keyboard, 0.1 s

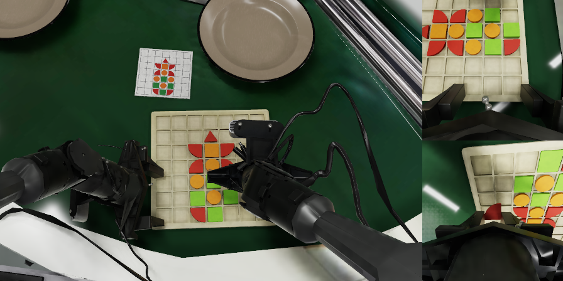R 123 814 260, 9 92 38, -100 8 5, 24. L -51 844 223, 51 86 5, 5 3 -100, 76. Camera 865, 5 93 36, 100 -5 0

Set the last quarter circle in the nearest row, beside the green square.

R> a3 s6 i1 j1 x12
